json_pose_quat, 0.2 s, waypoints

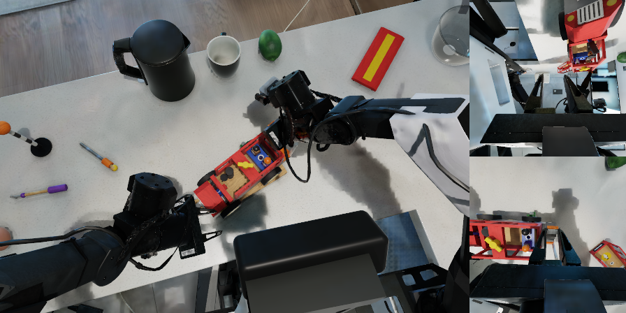R 401 -85 149, 38 20 -90, 48 -88 1, 19. L 215 84 183, 5 -68 -74, 100 7 1, 35. Camera 169 52 816, 26 -5 -96, -18 -98 0
{"right": {"position": [0.401, -0.085, 0.149], "rotation": [0.053, -0.944, -0.244, -0.215], "gripper": 0.019}, "left": {"position": [0.215, 0.084, 0.183], "rotation": [0.268, 0.638, 0.679, -0.246], "gripper": 0.035}}

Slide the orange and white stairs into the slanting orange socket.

{"right": {"position": [0.401, -0.080, 0.146], "rotation": [0.050, -0.944, -0.246, -0.215], "gripper": 0.000}, "left": {"position": [0.215, 0.083, 0.183], "gripper": 0.036}}
